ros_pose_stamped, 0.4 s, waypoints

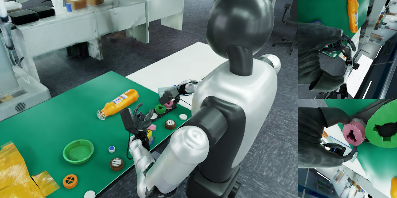R 472 -294 37, 3 2 -100, 99 -14 3, 57, tips 45 111 112, 39 159 138, 23 110 67, 1 114 69, -21 114 67. L 384 26 235, -11 -81 58, -83 39 40, 76, tips 65 -83 136, 75 -154 141, 47 -101 73, 25 -111 71, 5 -114 70. Camera -179 653 886, 53 -62 -58, -76 -65 0
right_pose: {position: {x: 0.4719, y: -0.2937, z: 0.0371}, orientation: {x: 0.753, y: 0.657, z: 0.018, w: 0.004}}
right_gripper: {position: 0.0567}
right_thumb: {thumb_x: 0.0449, thumb_y: 0.1109, thumb_z: 0.1120}
right_index: {index_x: 0.0393, index_y: 0.1587, index_z: 0.1380}
right_middle: {middle_x: 0.0232, middle_y: 0.1102, middle_z: 0.0673}
right_ring: {ring_x: 0.0007, ring_y: 0.1140, ring_z: 0.0686}
right_little: {little_x: -0.0207, little_y: 0.1144, little_z: 0.0673}
left_pose: {position: {x: 0.3842, y: 0.0263, z: 0.2352}, orientation: {x: 0.379, y: -0.258, z: 0.400, w: 0.794}}
left_gripper: {position: 0.0758}
left_thumb: {thumb_x: 0.0651, thumb_y: -0.0829, thumb_z: 0.1363}
left_index: {index_x: 0.0752, index_y: -0.1540, index_z: 0.1412}
left_middle: {middle_x: 0.0469, middle_y: -0.1011, middle_z: 0.0725}
left_ring: {ring_x: 0.0254, ring_y: -0.1109, ring_z: 0.0714}
left_little: {little_x: 0.0045, little_y: -0.1143, little_z: 0.0702}

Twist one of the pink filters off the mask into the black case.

right_pose: {position: {x: 0.4710, y: -0.2917, z: 0.0294}, orientation: {x: 0.754, y: 0.657, z: 0.015, w: 0.004}}
right_gripper: {position: 0.0682}
right_thumb: {thumb_x: 0.0412, thumb_y: 0.1017, thumb_z: 0.1194}
right_index: {index_x: 0.0392, index_y: 0.1580, index_z: 0.1379}
left_pose: {position: {x: 0.3844, y: 0.0265, z: 0.2353}, orientation: {x: 0.379, y: -0.258, z: 0.400, w: 0.794}}
left_gripper: {position: 0.0797}
left_thumb: {thumb_x: 0.0652, thumb_y: -0.0833, thumb_z: 0.1362}
left_index: {index_x: 0.0750, index_y: -0.1533, index_z: 0.1412}
